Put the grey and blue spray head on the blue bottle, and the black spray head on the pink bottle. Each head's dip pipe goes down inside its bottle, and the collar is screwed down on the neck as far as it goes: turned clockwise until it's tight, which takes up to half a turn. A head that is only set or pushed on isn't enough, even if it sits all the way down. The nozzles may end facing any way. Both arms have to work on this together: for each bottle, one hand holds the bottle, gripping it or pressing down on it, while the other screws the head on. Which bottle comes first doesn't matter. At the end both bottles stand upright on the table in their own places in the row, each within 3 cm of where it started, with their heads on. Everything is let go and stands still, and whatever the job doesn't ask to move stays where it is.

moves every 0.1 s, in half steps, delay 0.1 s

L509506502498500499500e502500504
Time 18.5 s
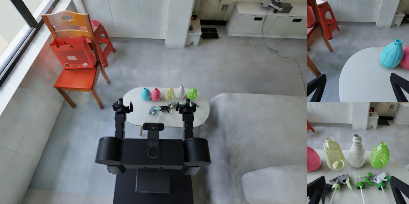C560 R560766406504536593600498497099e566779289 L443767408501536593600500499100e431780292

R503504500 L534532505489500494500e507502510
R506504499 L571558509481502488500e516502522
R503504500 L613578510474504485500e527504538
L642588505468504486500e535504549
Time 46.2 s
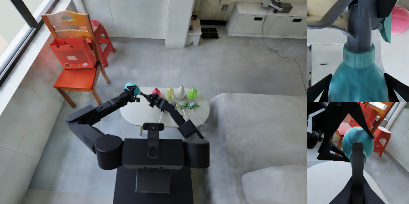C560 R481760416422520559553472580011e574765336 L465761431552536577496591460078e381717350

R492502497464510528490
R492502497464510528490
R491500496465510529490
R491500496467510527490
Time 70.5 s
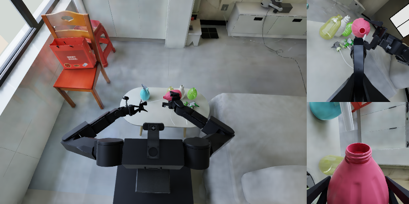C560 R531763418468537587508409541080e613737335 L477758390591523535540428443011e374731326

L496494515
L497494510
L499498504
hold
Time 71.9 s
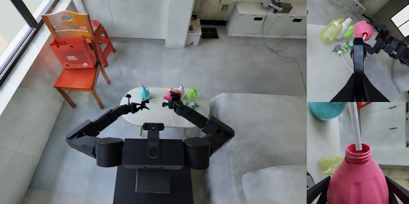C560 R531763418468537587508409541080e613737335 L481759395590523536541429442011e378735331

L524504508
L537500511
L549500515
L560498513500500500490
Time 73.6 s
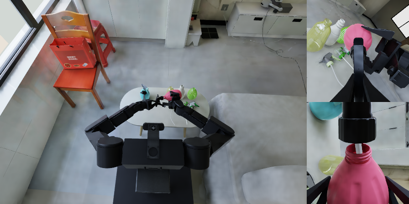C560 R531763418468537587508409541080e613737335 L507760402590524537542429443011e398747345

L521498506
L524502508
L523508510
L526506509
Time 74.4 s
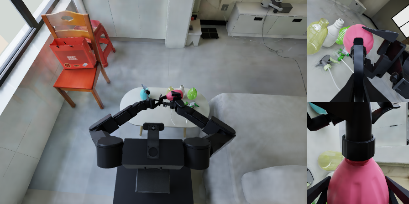C560 R534763419471538588507409541080e614736335 L513761404590524536543432440011e403748348

R485496496 L500506507539510518490
R482498494 L494510511559518525490
R479498494501496506490 L490508513562520527490
R479498494 L489508514561518529490
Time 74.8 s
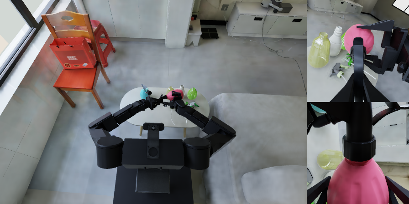C560 R535763419472537588507409541080e614736334 L513762407590524537543469415011e402744352

R480500493 L490506513557518528490
R480500493 L493506512553516526490
R480500493 L494504511547514521490
R480502493 L494504508537512518490
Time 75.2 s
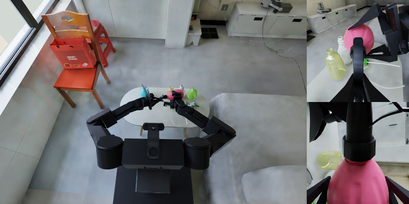C560 R535763419472537588507409541080e614736334 L512762409590524537534515407011e401738356

R480502493 L494502508535510517490
R479502491 L494500508537510518490
R479502491 L494500508537510518490
R479500491 L495498506537512518490
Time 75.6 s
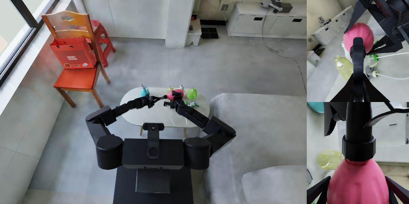C560 R535763419472537588507409541080e614736334 L512761411589525537523545414011e401734359

R479500491 L495498506535512517490
R480502493 L492498507535510517490
R480500493 L494498505535510517490
R482498494 L496496502538510516490
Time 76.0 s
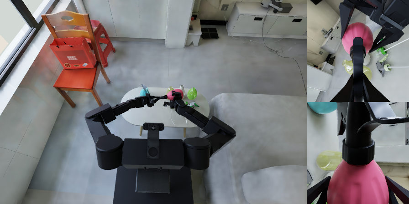C560 R534763419471537588508409541080e614736335 L512760412590526536509570429011e401730361

R485498493 L496496502538510516490
R486498495 L496496502535510517490
R486498495 L497494500537512518490
R486498495 L497494500537512518490
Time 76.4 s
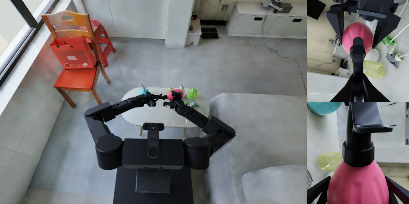C560 R534763419471537588508409541080e614736335 L512759414589526537494588453011e401726363

R486498495 L498494499535510517490
R486498495 L498494499535510517490
R486498495 L498494499535512517490
R489498494 L498494499537512518490
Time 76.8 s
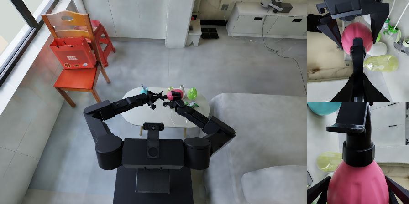C560 R534763419470537588508409541080e614736335 L511757414589526537480596481011e401722365

R491498496 L500494497538510516490
R491500496 L501494496536510515490e499490504
R491500496 L501496496535510517490
R491500496 L501494496535510517490
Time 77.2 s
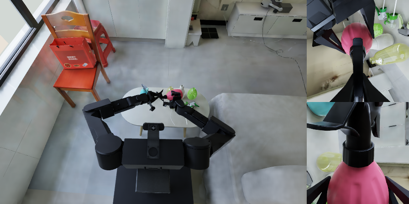C560 R533763419470537588508409541080e614736335 L512755414589526538468594511011e401718367

R492500494 L502494494538510516490
R492500497 L502496494538512516490
R494500495 L502496494535512517490
R494500495 L502496494535510517490
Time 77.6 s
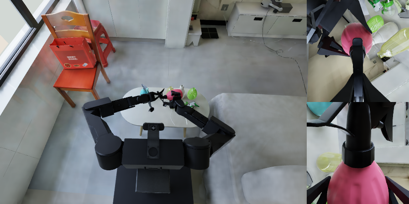C560 R533762419470537588508409541079e614736335 L512753414589525538460583538011e402715368

R494500495 L503498492537510518490
R494500495 L503498490537510518490
R494502495 L500500500500500500490
R495502494498498499484 L500500500500500500490
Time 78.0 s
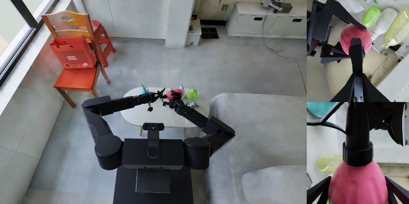C560 R533762419470536588509409540078e613737335 L513752414588525540455568558012e403712370

R496502495498498499485 L500502497512502504490
R496502495498498499486 L500502493
R496502495
R496502495
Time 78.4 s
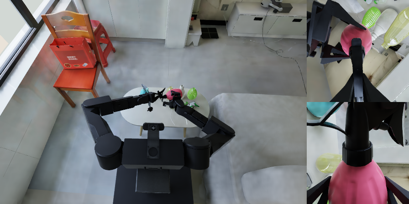C560 R533762419470536588509409540077e613737335 L513752414588525540454566559012e403711370

R496502495 L498502499500500500534
R496502495 L498500499500500500534
L500500500498500499527
R518504509 L500500500498500499507
R522506511500506497490 L474490488
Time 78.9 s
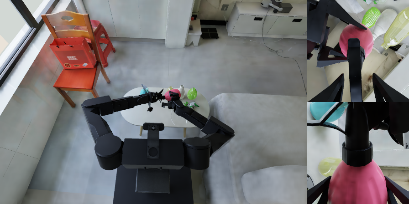C560 R530762417467536587508409541077e613737335 L513752414588525540454566560044e401711369

R518506509 L447478474
R510508507498506506490 L420466467
R502510507496506515490 L410460467
R491528508489510534490 L415456460
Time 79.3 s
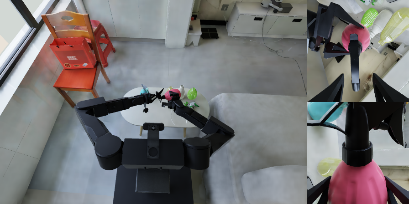C560 R530761418467535587511409541077e612738335 L502749410588525540454566559044e393708364

R477534513484516553490 L417456457
R469540514481518561490 L436466469
R470540513480516563490 L456474479
R478540516481518561490 L481486488
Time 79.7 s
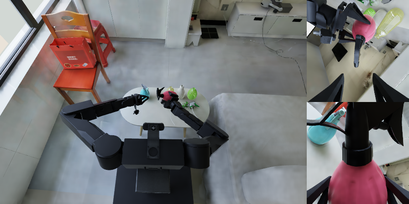C560 R523766419460529587553429548077e604749331 L487743403588526541453566559044e380702354

R477538517481520561490 L496490492
R474542518481518558490 L496494499
R474542521483516555490 L494494501
R479548531485516546490e428552483 L494494501
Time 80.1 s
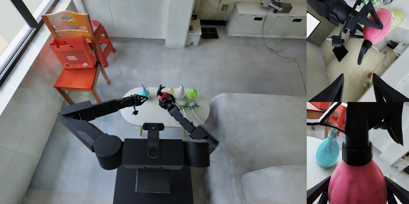C560 R516770423458520588581465547077e593761327 L487742402588525540454566560044e379701353

R479556537485514539490e426544491 L494494501
R478564546486512532490 L497494500
R481570551489510522490
R484572561489508517490
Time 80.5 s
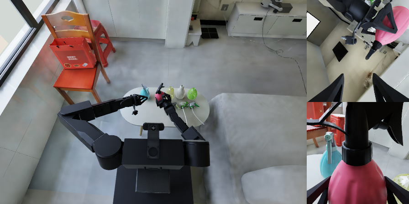C560 R510779430459515590590490543077e580767328 L487742402588525540454566560044e379701352

R485562569493506512490
R490550566494506508490
R492550554494506505490
R494546538496504502490
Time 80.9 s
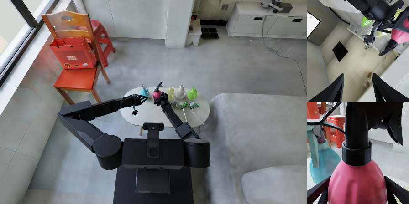C560 R507788441460513591591498541077e571767335 L486741402588525540454566559044e379701352

R495540529
R498532526
R495530526
R494524521
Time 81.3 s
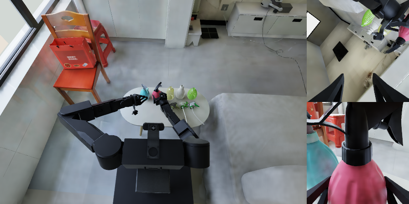C560 R506794445461514591592498540077e566765339 L487741402588525540454566560044e379701352

R495518516
R498510509
R501508506
R500508503
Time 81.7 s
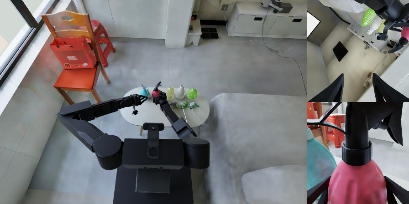C560 R505795447461514591592498540077e564764342 L487741402588525540454566560044e379701352

R502508501
R500508503497500500524
R502508504497500500524
R500506503497500500518
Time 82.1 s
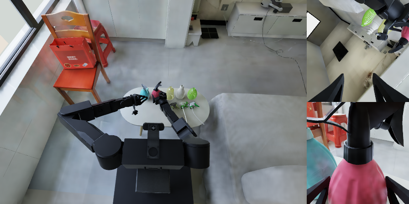C560 R506797447461515591592499540097e564764342 L487741402588525540454566560044e379701352

hold
R498494503
R498494503
hold
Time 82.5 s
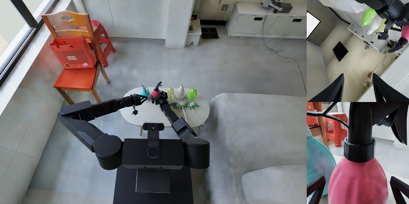C560 R505796448461515591592499540099e564764342 L487741402588525540454566560044e379701352

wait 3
R503500492
R507500488
R518496463
R523488440
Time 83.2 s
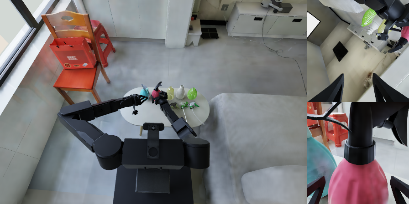C560 R505796447460515591592499540099e565765341 L487741402588525540454566560044e379701352

R537492418
R543490414
R528480436
R516476457
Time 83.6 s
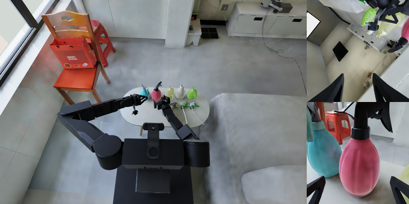C560 R511796432460516590592500540099e573769329 L487741402588525540454566560044e379701352

R509482479
R510490487
R512500491
R513502490
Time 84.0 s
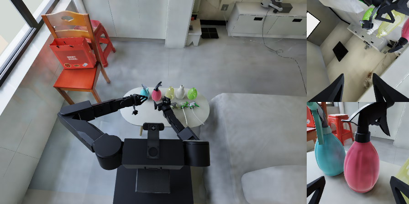C560 R511793431460514590591501541099e575770326 L487741402588525540454566560044e379701352

R510502490
R508502493
R502498497
R501496498
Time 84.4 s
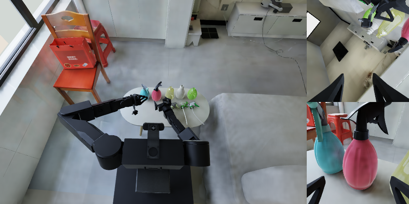C560 R512793430460514590591500541099e576770325 L487741402588525540454566560044e379701352

hold
hold
hold
hold
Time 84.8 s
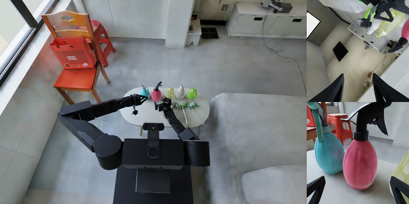C560 R512793429460514590591500541099e576770325 L487741402588525540454566560044e379701352

hold
hold
hold
hold
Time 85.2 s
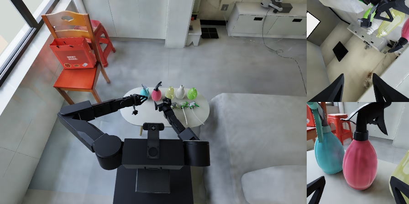C560 R512793429460514590591500541099e576770325 L487741402588525540454566560044e379701352

hold
hold
hold
hold
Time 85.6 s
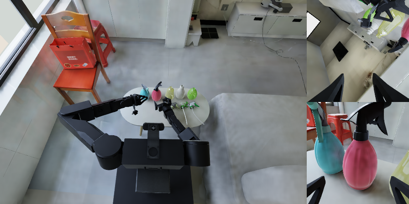C560 R512793429460514590591500541099e576770325 L487741402588525540454566560044e379701352

hold
hold
hold
hold
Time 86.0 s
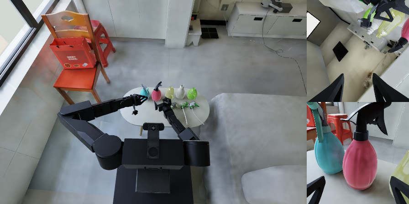C560 R512793429460514590591500541099e576770325 L487741402588525540454566560044e379701352

done
